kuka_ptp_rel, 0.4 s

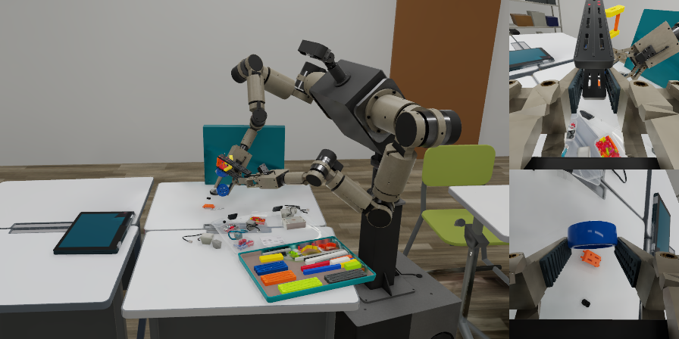R joints -112 -92 -56 105 -154 30 66, 494 -151 80, 60 37 -71, 78 -8 62, 48. L joints -133 -107 126 -117 -22 62 24, 463 43 189, 46 -85 -26, -86 -50 10, 23. Camera 993 1618 833, -32 -88 -34, -94 34 0

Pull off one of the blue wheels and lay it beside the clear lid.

R: PTP_REL {A1 0.30, A2 -3.64, A3 -2.39, A4 -3.12, A5 -0.37, A6 -1.57, A7 -12.01}
R: GRIP(42.3)
L: PTP_REL {A1 -0.44, A2 -1.01, A3 -0.69, A4 0.03, A5 0.22, A6 1.77, A7 -15.93}
L: GRIP(0.0)
